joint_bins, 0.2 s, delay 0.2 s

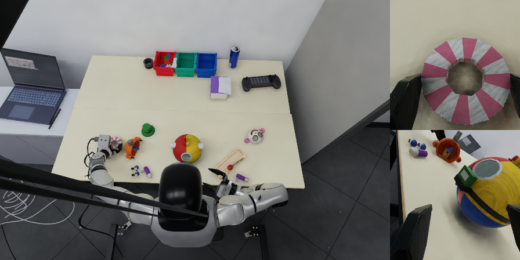R joints -43 -73 105 -5 -12 -47 -51, 172 -78 85, 45 89 -2, 73 -36 58, 64. L joints -48 69 -79 55 -93 0 -29, 351 389 23, 77 -7 -64, -10 -99 -2, 72. Camera -110 -47 1058, 47 3 -88, 2 -100 -2

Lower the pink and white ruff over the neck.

128 128 128 128 128 128 128 194 127 128 128 128 128 129 128 95
